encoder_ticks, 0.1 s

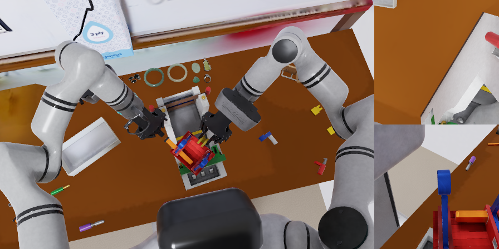R joints 51 83 -105 -77 102 98 -86, 268 -81 203, -30 54 -79, 81 57 8, 20. L joints -74 -93 102 57 93 107 -261, 305 39 214, -29 -33 -90, 56 -82 12, 0. Camera 118 7 975, 25 -6 -97, -22 -97 0
2625,2992,859,1175,3207,3165,1073,20,1207,991,3210,2698,3102,3268,-923,0

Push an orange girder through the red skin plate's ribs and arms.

2625,2992,859,1175,3207,3165,1073,0,1226,979,3215,2721,3109,3255,-938,0
